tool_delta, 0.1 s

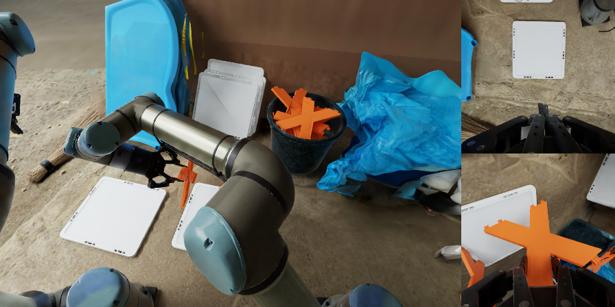R -159 639 492, 78 61 15, 23 -50 84, 41. L -592 464 508, 0 100 0, -25 0 -97, 0. Camera 853, 0 74 67, 100 0 0

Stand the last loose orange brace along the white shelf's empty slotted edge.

R526430506493493502485 L500500500500500500499
